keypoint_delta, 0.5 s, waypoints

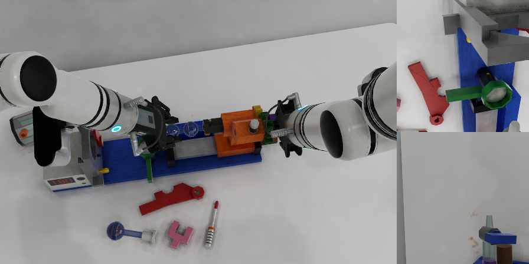R 139 663 347, -7 89 46, 15 46 -88, 14. L -45 670 347, 46 85 27, -15 -22 96, 27. Camera 785, 0 89 46, 100 0 0

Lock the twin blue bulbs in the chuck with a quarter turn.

R500500500501506488497494512 L505513469496478529487477585
